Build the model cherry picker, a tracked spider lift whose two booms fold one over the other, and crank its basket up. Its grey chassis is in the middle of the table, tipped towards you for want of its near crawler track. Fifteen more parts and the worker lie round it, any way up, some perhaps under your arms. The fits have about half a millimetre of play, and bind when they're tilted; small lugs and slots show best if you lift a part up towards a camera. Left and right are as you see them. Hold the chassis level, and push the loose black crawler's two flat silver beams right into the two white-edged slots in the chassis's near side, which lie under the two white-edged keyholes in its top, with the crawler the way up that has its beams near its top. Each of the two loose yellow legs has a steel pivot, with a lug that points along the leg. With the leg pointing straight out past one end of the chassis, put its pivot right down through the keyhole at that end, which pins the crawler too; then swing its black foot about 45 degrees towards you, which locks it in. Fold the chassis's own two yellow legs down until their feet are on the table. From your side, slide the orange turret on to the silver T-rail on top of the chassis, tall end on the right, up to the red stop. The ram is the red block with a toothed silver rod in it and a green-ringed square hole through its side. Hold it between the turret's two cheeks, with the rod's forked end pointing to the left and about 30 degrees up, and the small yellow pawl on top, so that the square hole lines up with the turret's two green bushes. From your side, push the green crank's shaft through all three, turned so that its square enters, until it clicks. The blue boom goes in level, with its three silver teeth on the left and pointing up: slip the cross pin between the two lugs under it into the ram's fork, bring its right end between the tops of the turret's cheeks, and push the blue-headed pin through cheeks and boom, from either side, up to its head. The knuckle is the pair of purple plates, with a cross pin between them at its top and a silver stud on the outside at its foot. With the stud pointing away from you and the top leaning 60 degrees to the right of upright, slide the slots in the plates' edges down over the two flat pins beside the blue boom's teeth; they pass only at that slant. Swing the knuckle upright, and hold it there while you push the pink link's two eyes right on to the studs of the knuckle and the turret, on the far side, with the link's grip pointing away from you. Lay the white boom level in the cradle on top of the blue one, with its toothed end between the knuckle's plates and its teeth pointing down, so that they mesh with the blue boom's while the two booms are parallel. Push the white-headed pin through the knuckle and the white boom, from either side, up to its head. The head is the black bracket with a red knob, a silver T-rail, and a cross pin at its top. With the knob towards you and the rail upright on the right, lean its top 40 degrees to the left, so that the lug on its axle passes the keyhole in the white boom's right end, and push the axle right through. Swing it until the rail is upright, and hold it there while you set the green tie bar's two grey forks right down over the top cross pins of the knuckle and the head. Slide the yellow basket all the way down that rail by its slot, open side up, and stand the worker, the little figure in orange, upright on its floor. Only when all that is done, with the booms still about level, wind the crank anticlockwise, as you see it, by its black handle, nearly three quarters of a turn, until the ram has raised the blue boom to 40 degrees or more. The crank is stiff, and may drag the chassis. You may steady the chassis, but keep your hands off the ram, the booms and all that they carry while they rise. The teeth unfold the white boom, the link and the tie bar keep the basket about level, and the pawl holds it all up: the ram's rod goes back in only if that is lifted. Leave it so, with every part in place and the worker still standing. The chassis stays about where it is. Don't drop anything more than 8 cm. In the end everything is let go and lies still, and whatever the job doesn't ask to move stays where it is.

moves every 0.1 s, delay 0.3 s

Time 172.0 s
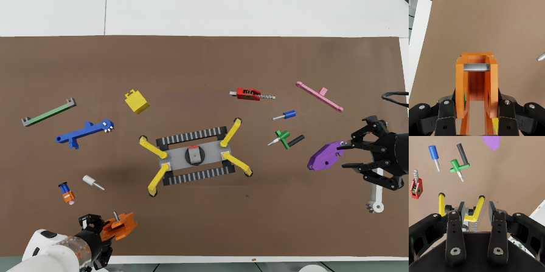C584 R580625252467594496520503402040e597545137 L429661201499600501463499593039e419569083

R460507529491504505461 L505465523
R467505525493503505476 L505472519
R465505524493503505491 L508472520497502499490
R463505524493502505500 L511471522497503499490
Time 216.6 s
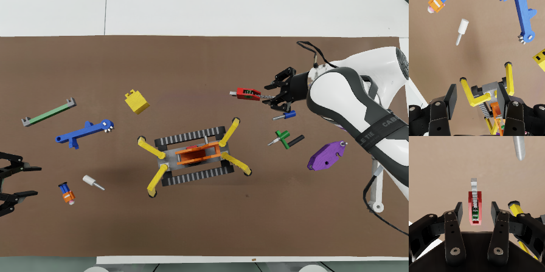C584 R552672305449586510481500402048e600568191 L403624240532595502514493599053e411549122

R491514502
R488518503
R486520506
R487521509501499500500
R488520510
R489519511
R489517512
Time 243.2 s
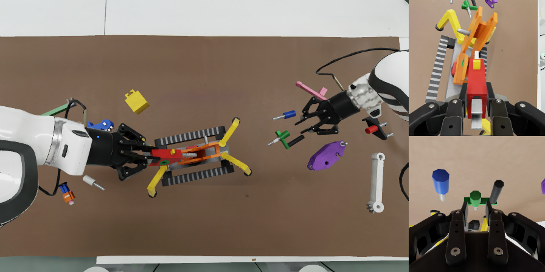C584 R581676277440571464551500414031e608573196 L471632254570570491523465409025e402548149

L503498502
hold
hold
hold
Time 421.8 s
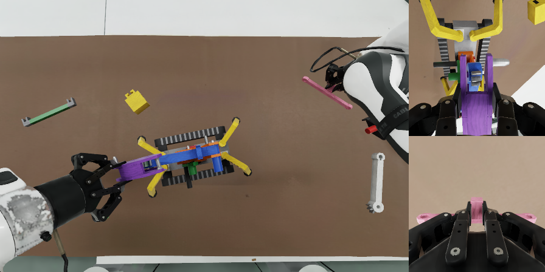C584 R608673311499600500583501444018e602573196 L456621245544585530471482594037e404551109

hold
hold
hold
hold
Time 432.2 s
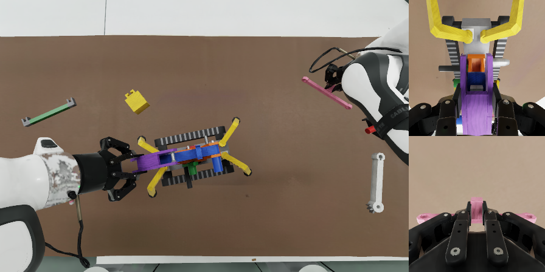C584 R609674311500600500583500444018e602574197 L462633249549586511481499598037e403547128

L498504498502500487490
L498504497503499482490
L498505497504499481490
L498505496504499480490
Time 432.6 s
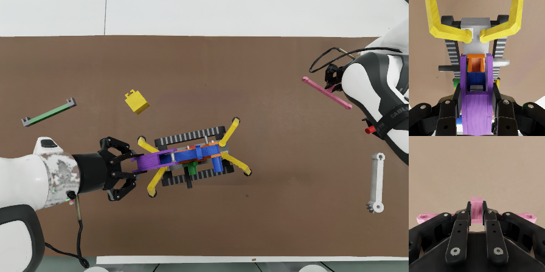C584 R609674311500600500583500444018e602574197 L462633249553584511482499598037e403547129

L499505496504499480490
L499505495504499480490
L499505495503499480490
L499506496503499480490
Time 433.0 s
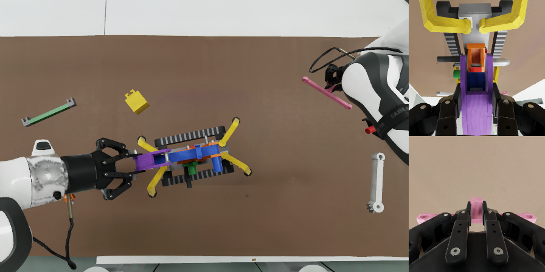C584 R609674311500600500583500444018e602574197 L461634249569571514482498598037e400547129

L500505497503500480490
L500505498503500479490
L500505498503501479490
L500505498503501479490
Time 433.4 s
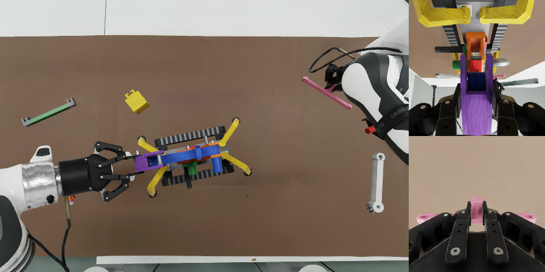C584 R609674311500600500583500444018e602574197 L460635248581556518480498598037e398547130

L501505499503501479490
L501505499504501479490
L501505499504500479490
L501505499504500478490
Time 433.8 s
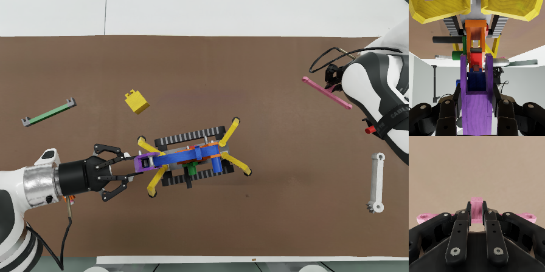C584 R609674311500600500583500444018e602574197 L460636248591538519480498598037e397547136

L501505499504500478490
L501505499504501479490
L501505500504501479490
L501504500503500484490
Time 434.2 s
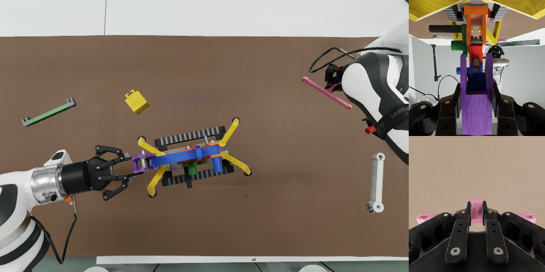C584 R609674311500600500583500444018e602574197 L460637248596518520480499598037e396547144

L501503500501500490490
L501502500501500495490
hold
hold
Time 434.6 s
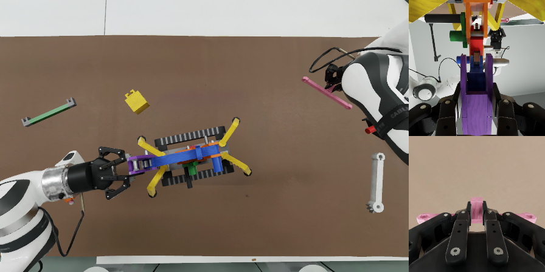C584 R609674311500600500583500444018e602574197 L460638248598501520480500598037e396548153

hold
R487494497499497500490
R473489493498495500490
R473487492498494500490
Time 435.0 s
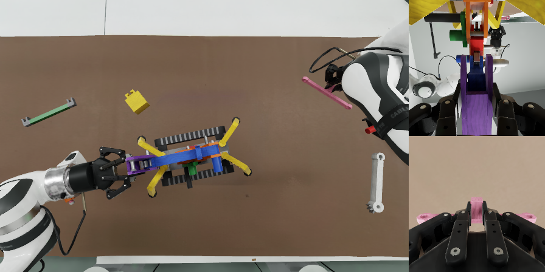C584 R609674311500600500583500444018e601573197 L460638248598500520480499598037e396549155

R467483488497493499490
R464481485497493499490
R460480483497492499490
R468484485497494499490
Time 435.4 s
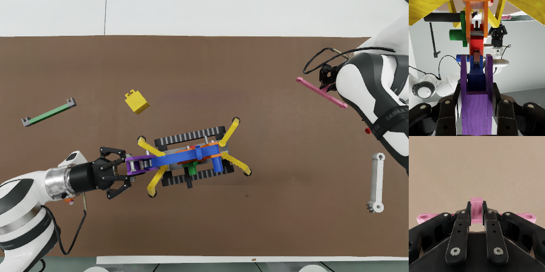C584 R601671311499600500585501448018e600573196 L460639248598499520480499598037e396549155

R468484483497494498490
R467485482497493498490
R463483481498492498490
R469486482498494498490
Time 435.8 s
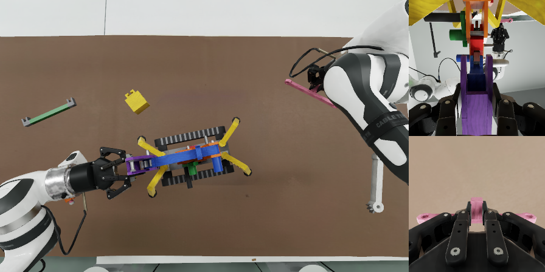C584 R590666308500600498589500454018e597571194 L460639248598499520480499598037e396549155

R468485481498494498490
R467485480498493498490
R463484479498492499490
R469486482498494499490
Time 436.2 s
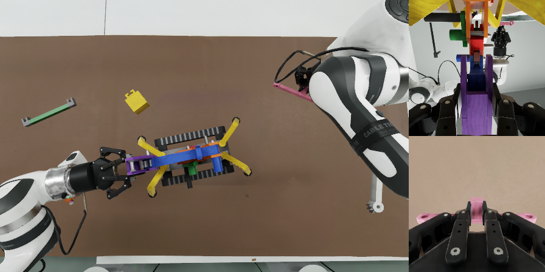C584 R579662306501600498592499461018e594569192 L460639248598499520480499598037e396549155

R469486481499493498490
R468486481499493498490
R463485480499492498490
R469487481499494498490
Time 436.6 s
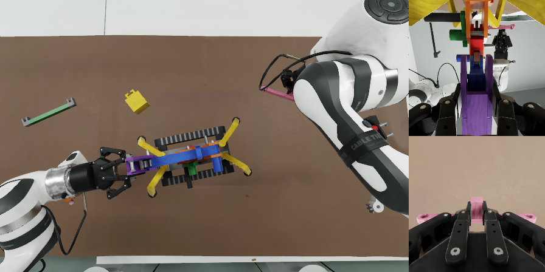C584 R567658303501600498595498468018e591567189 L460639248598499520480499598037e396549155

R468487482499494498490
R467486482499493498490
R464485482499492498490
R470487485499494498490
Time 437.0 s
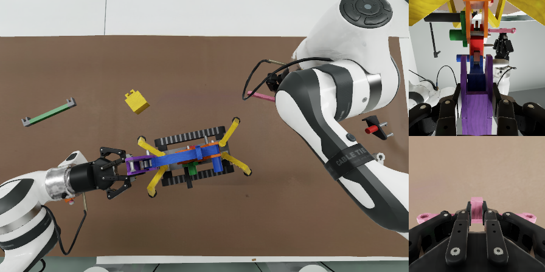C584 R556654299502600499597498475018e588566187 L460639248598499520480499598037e396549155

R468486485500494498490
R466485486500493499490
R462484486500492499490
R469486488500494498490
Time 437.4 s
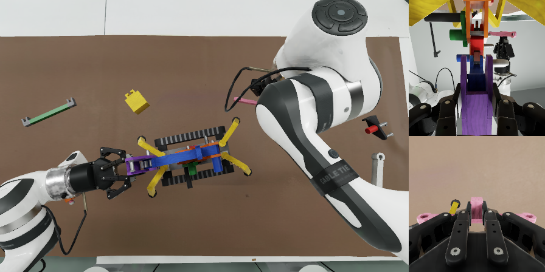C584 R545651295503600500598497482018e585565185 L460639248598499520480499598037e396549156

R468487488500494498490
R466487488500494499490
R461486487500493499490
R468488489499494499490
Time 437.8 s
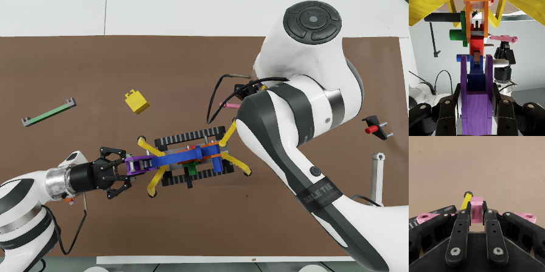C584 R534647292503600501599498489018e582564184 L460639248598499520480499598037e396549156

R466489490500494498490
R464491490500493499490
R458491490500493499490
R465495493499494499490
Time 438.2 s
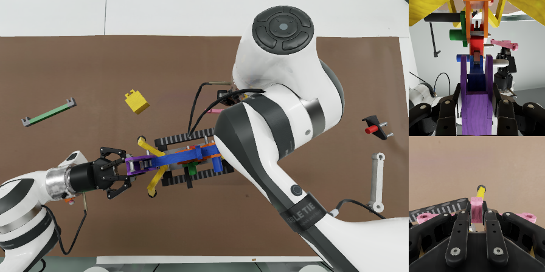C584 R523643288502600502600498496018e579564183 L460639248598499520480499598037e396549156

R463496494499494499490
R461498495499494499490
R455498494500493500490
R462500495499495499490
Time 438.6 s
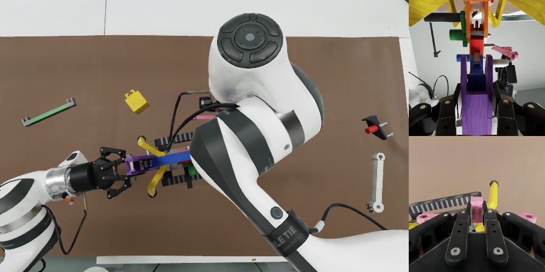C584 R512640284502600504600498503018e576565182 L460639248598499520480499598037e396549156

R460501494499495499490
R459502494499494500490
R454503493499494500490
R461504495499495500490
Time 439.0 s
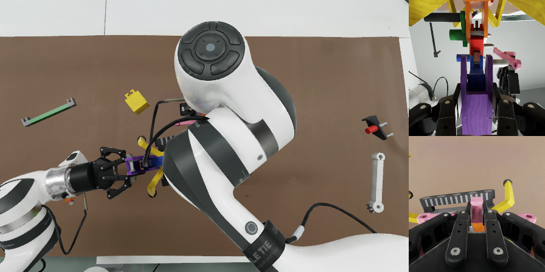C584 R501638281501600505600499509018e572568183 L460639248598499520480499598037e396549156

R463510495498495499490
R467514497497496499490
R469517497496496499490
R472517498496497499490
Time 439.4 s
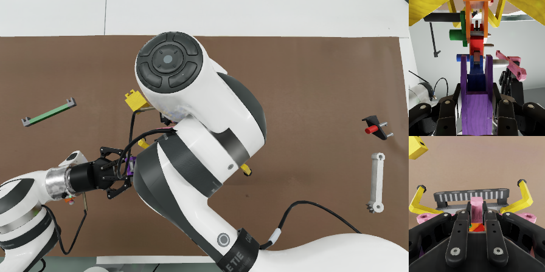C584 R489638278499600505599500515018e567572185 L460639248598499520480499598037e396549156

R475515499497497499490
R482513497498498499490
R488511495
R493510492
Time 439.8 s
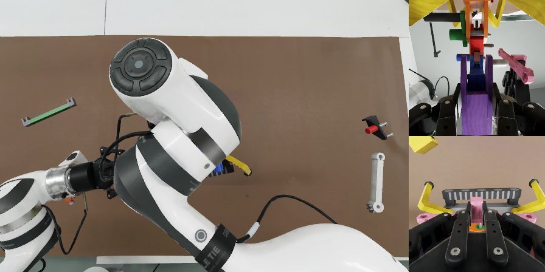C584 R482642276499600502598500518018e563577187 L460639248598499520480499598037e396549156

R495509491498499499490
R496511490
R497512489
R497512490
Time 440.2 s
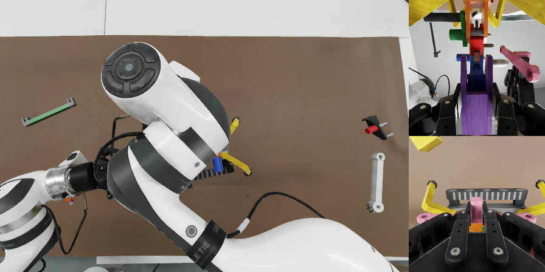C584 R480643276499600501598501519018e561579188 L460639248598499520480499598037e396549156

R497509491
R498506493
R499504493
R499503494
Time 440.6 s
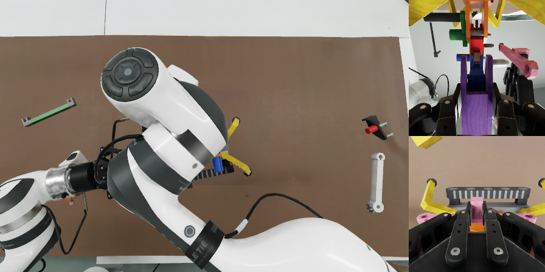C584 R479646274500600500598500519018e561579188 L460639248598499520480499598037e396549156

R499503494
R499502494
R500501496
R501499497
R502499499
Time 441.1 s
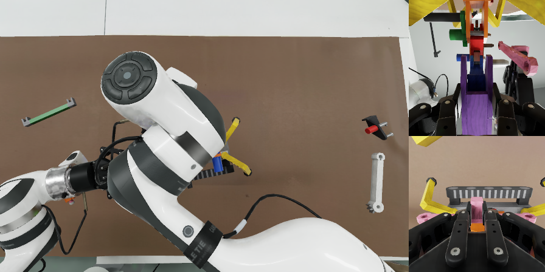C584 R478647273500600500598500519018e561579187 L460639248598499520480499598037e396549156

R502499500
hold
hold
hold
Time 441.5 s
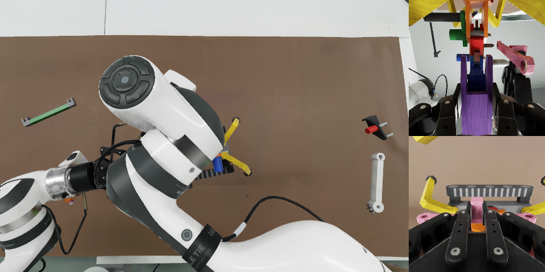C584 R479646273501600500598500519018e561579187 L460639248598499520480499598037e396549156

R498500500
R498500500
hold
hold
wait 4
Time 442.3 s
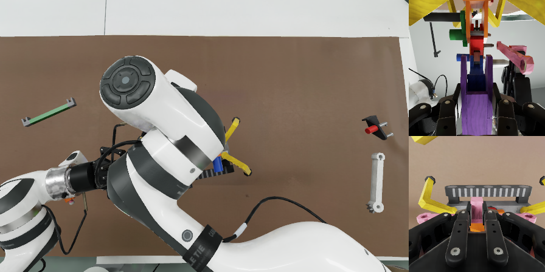C584 R479647273501600500598499519018e561578187 L460639248598499520480499598037e396549156

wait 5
L500499500499500503490
L500499500499500505490
L500499500498500507490
L499499500498500508490
L499499499498500508490
L499499498498500507490
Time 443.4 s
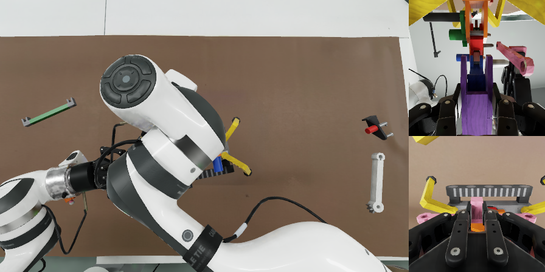C584 R479646273500600500598500519018e561578187 L460638248598499520480499598037e396549155

L500500498498500505490
L500500498499501504490
L500500497499501504490
L500500498499500503490
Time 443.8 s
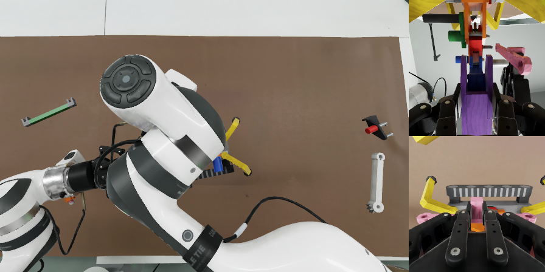C584 R479646273500600500598500519018e561578187 L460638249598503520480499598037e396548153

L500500498
L500500498
L500501497
L500501497
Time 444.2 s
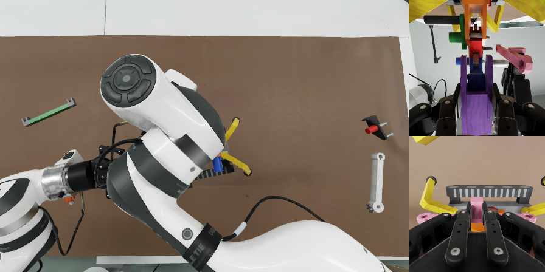C584 R479647273500600500598500519018e561579187 L460638249598506520480499598037e396548152

R500501496499499498490 L500501498
R500502493498498497490 L500501498
R499502493498498497490 L500500498
R499502494
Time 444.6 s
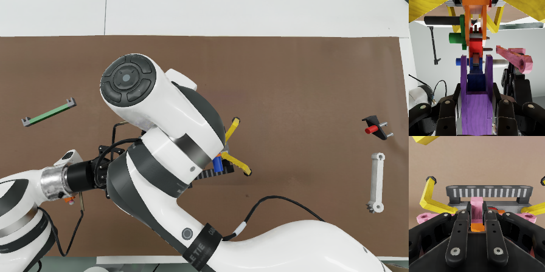C584 R479647272500600499598500519018e561579187 L460638248598507520480499598037e396548151

R499501496
R501501497
R502500496500500499490
R503500495
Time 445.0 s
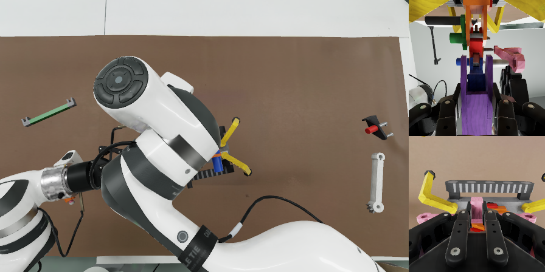C584 R478647270502600497598498521018e560580187 L460638248598507520480499598037e396548151

R503500494499500499490
R503500493
R503500492
R503500491
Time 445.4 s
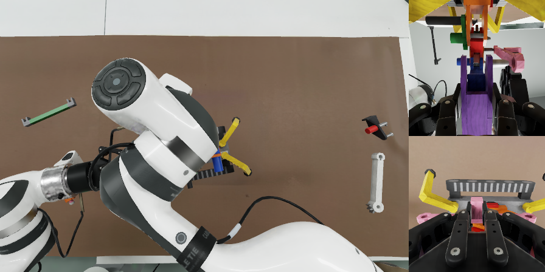C584 R478647269503600497598498521018e560580187 L460638248598507520480499598037e396548151

R504500492
R504500493500500499490
R505500495501500500490
R506499497502501500490
R506499497
R506499497
R506499496
R506498496
R506498496
R506498496
